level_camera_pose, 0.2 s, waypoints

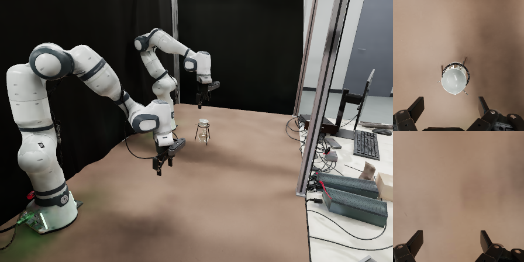R -154 655 1018, 0 100 0, -47 0 -88, 88. L 46 508 1572, 0 100 0, -53 0 -85, 87. Camera 767, 0 40 92, 100 0 0
R461664504500600500453500412088 L512627643500600500447500415087

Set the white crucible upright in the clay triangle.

done
